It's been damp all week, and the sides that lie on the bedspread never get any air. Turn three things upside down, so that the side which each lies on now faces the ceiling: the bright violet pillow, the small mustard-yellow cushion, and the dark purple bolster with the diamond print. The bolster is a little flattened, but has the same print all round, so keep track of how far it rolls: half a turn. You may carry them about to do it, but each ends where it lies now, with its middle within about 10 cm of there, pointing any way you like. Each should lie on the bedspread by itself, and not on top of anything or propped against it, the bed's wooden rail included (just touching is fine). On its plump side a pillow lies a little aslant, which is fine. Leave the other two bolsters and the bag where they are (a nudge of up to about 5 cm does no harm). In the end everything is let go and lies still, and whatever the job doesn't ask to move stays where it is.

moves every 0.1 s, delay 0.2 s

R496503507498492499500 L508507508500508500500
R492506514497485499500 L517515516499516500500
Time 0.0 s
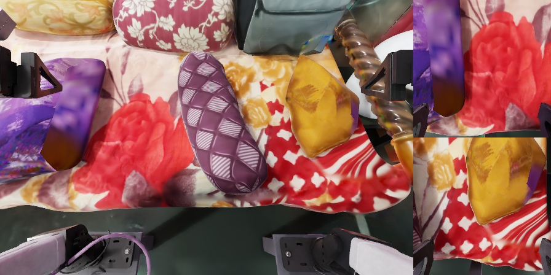C564 R581565303500589545600501499090 L418566307501589546600499500090

R488509520496478499500 L525522523499523499500
R483507523496474499500 L530525527499526499500
R480505522498472500500 L532523526501527498500
R479504520498472500500 L534521525503528498500
R479507518498471501500 L535522522504529498500
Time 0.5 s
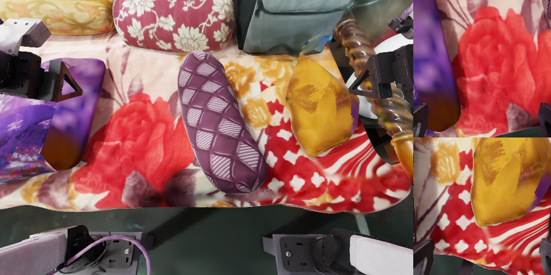C564 R579569310494592538599499516090 L424573312510591541598498481090

R478508518498471501500 L536523521504529497500
R477510517498471502500 L537523519504529497500
R476510517498470503500 L538523518504529496500
R475510516499470503500 L539524515504529496500
R475511515499470504500 L540524512505529495500
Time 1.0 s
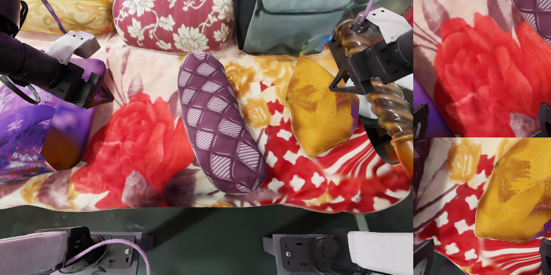C564 R573574319484594531588500547090 L436583319524590535586497449090

R474512513499470504500 L540525509505529495500
R474512514499471505500 L540524508505529495500
R473513513500471506500 L541524506505529494500
R472514512500471506500 L542525504505529493500
R472515510500471507500 L542526500505529493500
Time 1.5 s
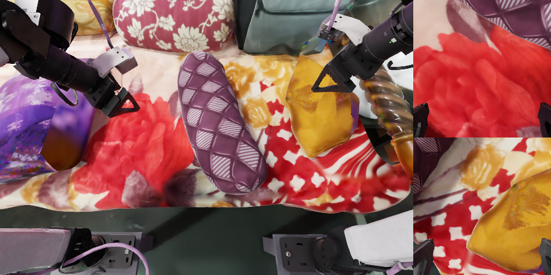C564 R566581326473594522568502574090 L450594323537589527564496423090

R471515511500471508500 L542526498506529492500
R471516510500471508500 L540527496506526492500
R471518508500471509500 L537528496506524491500
R470518506500471509500 L531532498505517491500
R470519505501471510500 L527535501504512491500
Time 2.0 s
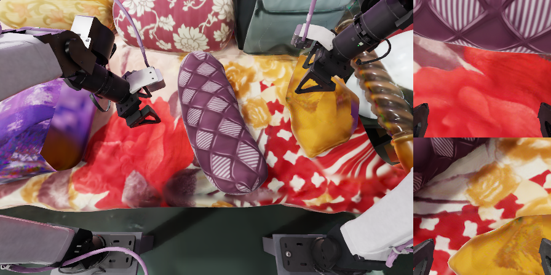C564 R558589334463592512540504592090 L463606322549586516536497407090

R469519504501472511500 L524538503503507491500
R469520502501472512500 L523538506504504491500
R469521501501473512500 L518524506504503492500
R468521500501473513500 L513510505503502494500
R469523498500475513500 L510498505503501494500
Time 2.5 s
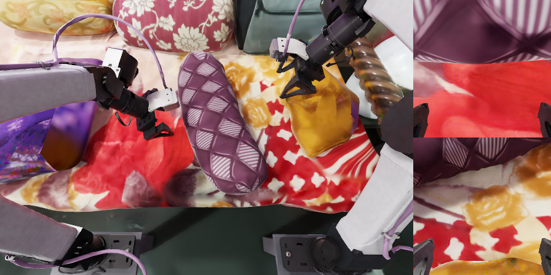C564 R549599339455589501507503600090 L471622321555583512525497403090

R470525497500478513500 L509497502501501495500
R474527493499485511500 L508498498499501496500
R478525492498490510500 L507499496498501496500
R482524492498494508500 L506500496498501497500
R487516494498497507500 L504500497498501498500
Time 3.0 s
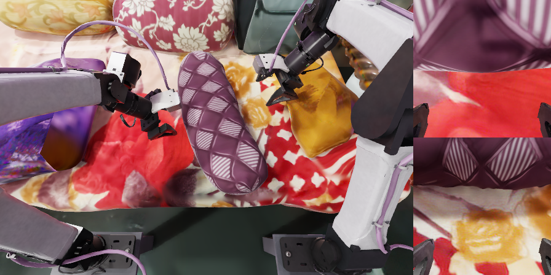C564 R540610340448585490481500598090 L472623324557581515524501403090

R488516494497498506500 L502501497
R488514494496499506500 L500502498
R488515493496499506500 L499502499
R488515492495499506500 L499502499
R489514491495499505500
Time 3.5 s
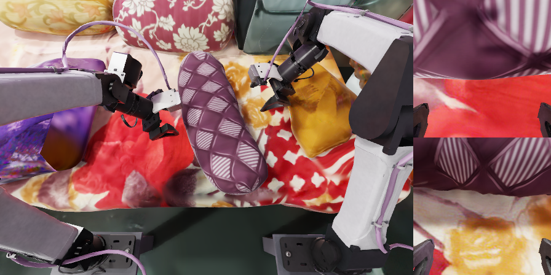C564 R538616340445583490478497598090 L474622323560579514524499403090

R490513492495499505500
R490512491494499505500
R490512491494499505500
R490511490494499505500
R491508490494499504500
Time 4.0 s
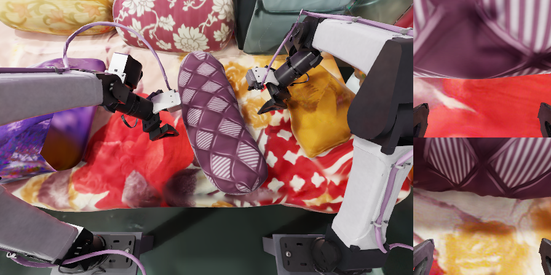C564 R537620340444582490478496597090 L474623323559579513524498403090

R492506490494499504500
R493504490494500504500
R493504490494500504500
R493504490494500504500
R494503491494500503500
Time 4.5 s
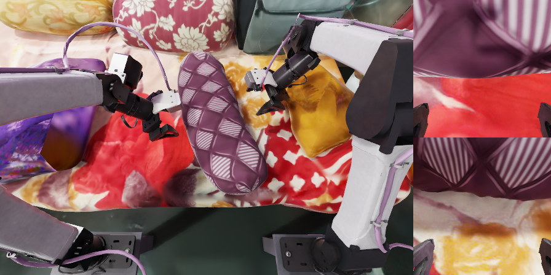C564 R536621340443582490477496597090 L474623322559579513524498403090

R496502492495500502500
R498501494496500501500
R499499496
R500499497
hold
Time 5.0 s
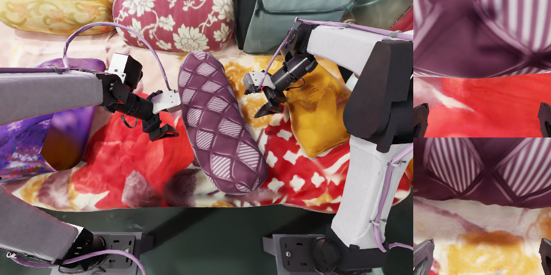C564 R534623338441579487477499597090 L474623322559579513524498403090

hold
hold
hold
R492503498500504500500 L505502502501498500500
R483505496500508500500 L511504503501497500500
R479503498502507500500 L515506504
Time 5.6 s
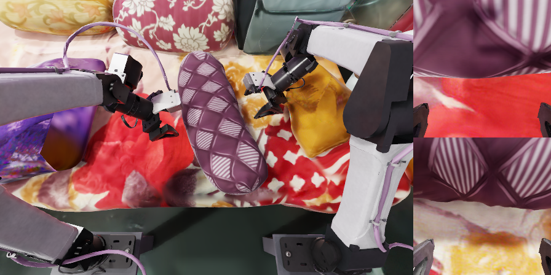C564 R534623337441579485478501597090 L474623322559579513524498403090

R478492507507505500500 L517508504
R478478513510503504500 L518502505501499497500
R477474510509501507500 L520493507504501494500
R476473505506500510500 L522485508506503492500
R474473501504499511500 L524480508507505489500
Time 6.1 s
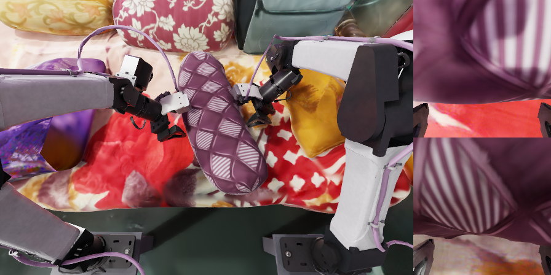C564 R526629332441579482481508598090 L479625323560579513524498403090

R470470500504499514500 L526476507507506488500
R466466499504498516500 L528473505507507487500
R465460500505498516500 L527470504507507487500
R467454503506499516500 L524469501506506488500
R467449504506499516500 L519466499505506489500
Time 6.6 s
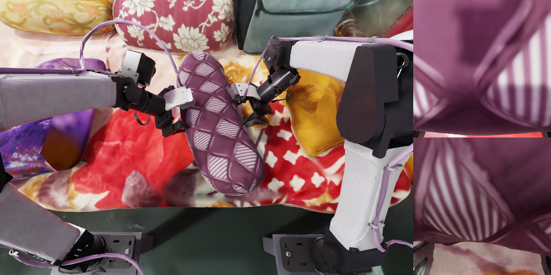C564 R524628332439577482480507598090 L483621326564575517522504402090

R465443504507500517500 L517461500505507488500
R458438503507500517500 L510458499505507488500
R459439504507500517500 L510461499505507488500
R454438503506500517500 L503463498505506489500
R447441504506501517500 L495469497504507490500
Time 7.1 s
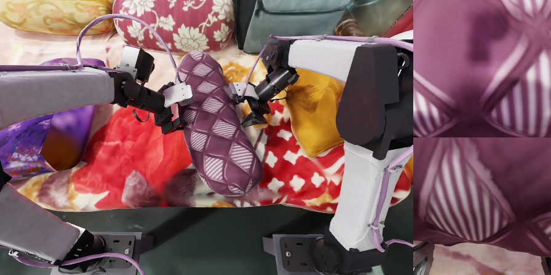C564 R522626331439577482479506598090 L483618327565574516521503402090

R452443505506502517500 L497472496503506491500
R446443506508502518500 L489479495502506492500
R442444508509503518500 L481484493501507493500
R448446510509503518500 L487486492501507493500
R443448509510502518500 L482489490500507494500
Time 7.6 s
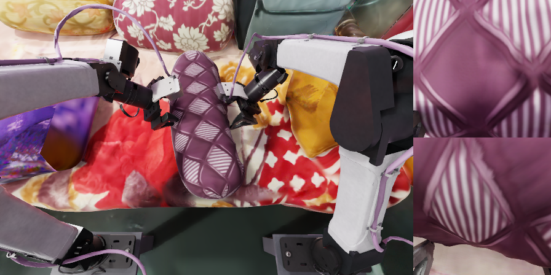C564 R513624328439577480478508597090 L477614328568571517519505402090

R455451510509502517500 L491491489499506495500
R450451510510503517500 L484493488498506495500
R443450510510503517500 L476496488497506495500
R450450511511502517500 L482497487496505494500
R458450513511502517500 L490499487495505494500
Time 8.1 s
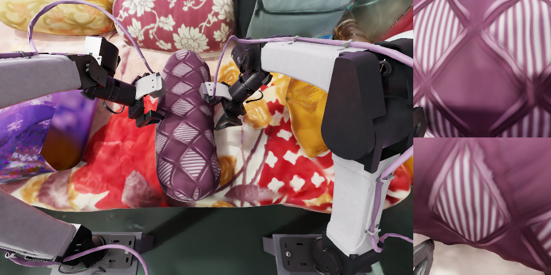C564 R502622327438576481480508598090 L467612330569570517517508402090

R460453514512503514500 L486499488496505495500
R455460514511503511500 L475499491496504496500
R458465512511501509500 L476499491496503496500
R450465511512501509500 L470500491496502497500
R447468510512502509500 L470499491497504497500
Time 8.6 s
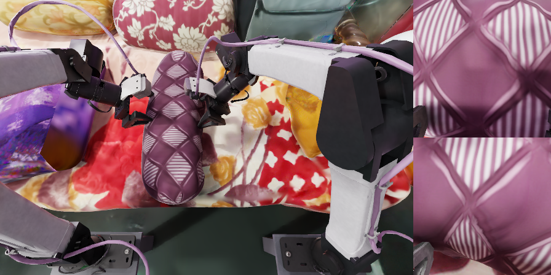C564 R489617326432571483483506598090 L457612329571569513514505401090

R454471511512502508500 L476497493497504497500
R450472511512502508500 L472498493497503496500
R447473512511503507500 L471498491496503496500
R458478515511503507500 L479497491497503496500
R458481516510504506500 L477498491496503497500
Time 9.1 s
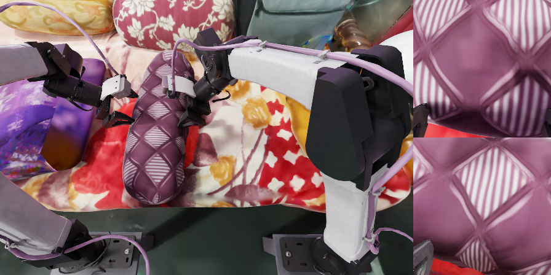C564 R475612324430570486483503599090 L445613329571570511513503401090

R457481516510504507500 L478497489496503497500
R454484516511504507500 L476502489495503497500
R453486515512503508500 L475507487493502497500
R460493515511503507500 L483513485493502498500
R466500515510502506500 L489517484492503499500
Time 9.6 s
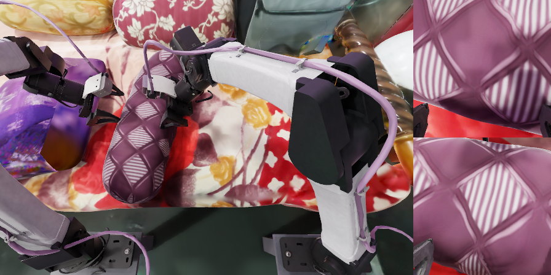C564 R464611323430570488486503599090 L433613331572569511511504401090

R480513517508504502500 L492520482492503501500
R491526518507506498500 L490524482490503504500
R493527518506506497500 L491521481490502504500
R502534521505508493500 L485520481490501507500
R510539524505509490500 L482518481491501508500
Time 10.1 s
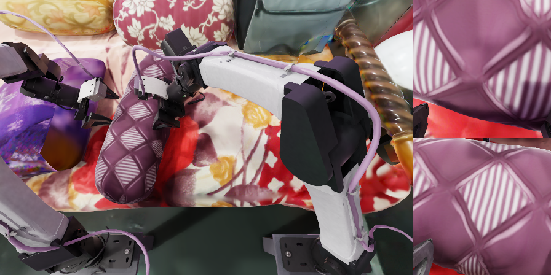C564 R460611323429569489487503599090 L428618331572569511510505401090

R511540524505509490500 L484516482491501508500
R517543526504511488500 L484515483492500507500
R521546527504512486500 L485513484492500507500
R523549527504512484500 L484513484492500506500
R526550528503513483500 L486511485493500505500
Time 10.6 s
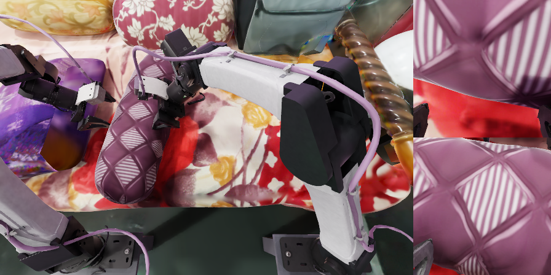C564 R460612323429569489487503599090 L423621330566575510510505401090

R529550528504513484500 L492508487494500503500
R532549528504513484500 L496504489495500501500
R534548528503513484500 L499503490496500500500
R537547528503513483500 L500502490496500499500
R540546528503512483500 L500502491496500499500
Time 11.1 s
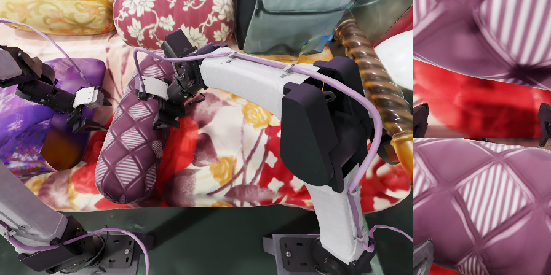C564 R460612323428569489487503599090 L419624329561579508510502400090

R540546528503513482500 L500502491496500499500
R538546529504513482500 L500502491496499499500
R538546529504513482500 L501502492497499499500
R538546529504513482500 L501501494
R538546529504513482500 L501500497
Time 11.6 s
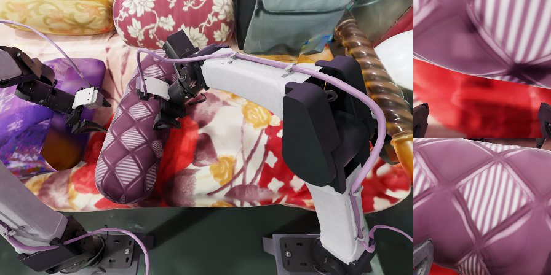C564 R460612323427568489487502599090 L419624328561579507510501400090

R537546529503513482500
R537545529503513482500
R537545529503513481500
R537545529503513481500
R537545529503513481500
R537545529503513482500
R537545529503513482500 L500498501
R537545529503513482500 L500498501
R537545529503513482500 L500498501
R537546529503513481500 L500498501
R537545529503513481500 L500498501
R537545529503513482500 L500498501
R537545529503513482500
R537545529503513481500
R537545529503513481500
R537545529503513482500
R537545529503513482500
R537545529503513481500
R537545529503513481500
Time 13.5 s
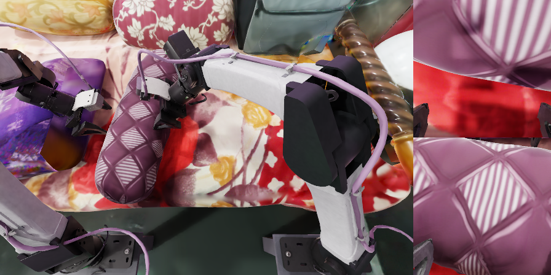C564 R460612323427568489487502599090 L419625326562579505510499401090

R537545529503513482500
R537545529503513482500
R539530528503513482500 L505500505500504499500
R541516527503513481500 L510501510500507498500
R542507527503513482500 L512501512500509498500
R544494526503514482500 L516505513498511497500
R537477520503511488500 L520509510496512496500
R519460514506506495500 L519509508496511495500
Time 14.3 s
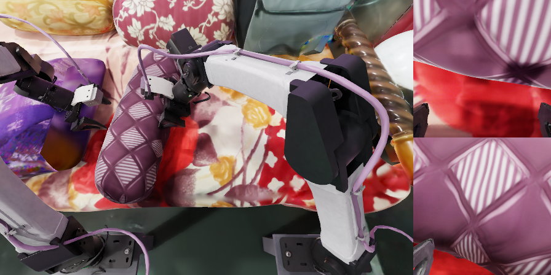C564 R467614325434575491492504600090 L419622330561579506507502400090

R519448512508506500500 L519507501496508495500
R525442509508507503500 L520506496496505495500
R528440507508507504500 L520505495496503495500
R535444507507509505500 L520501495496503495500
R538452505506510506500 L519496495497503495500
